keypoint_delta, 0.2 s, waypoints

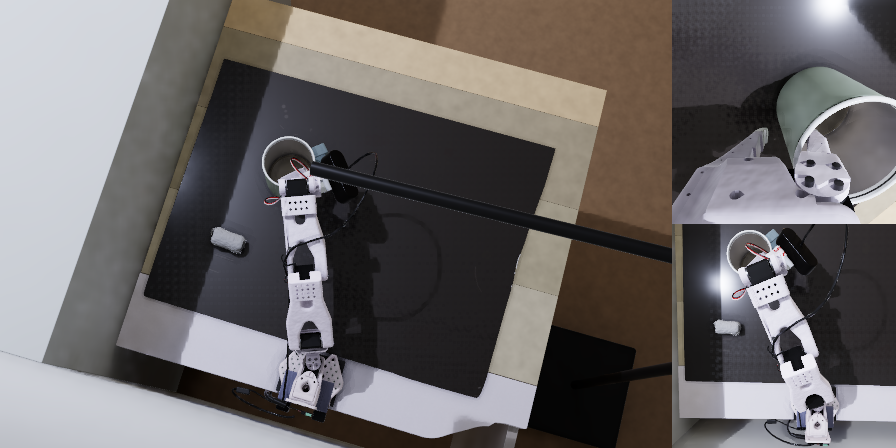R -63 1510 387, -1 99 17, -41 -16 90, 29. Camera 1582, 0 98 21, 100 0 0

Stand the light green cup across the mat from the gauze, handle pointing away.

R498502505488495537512502484
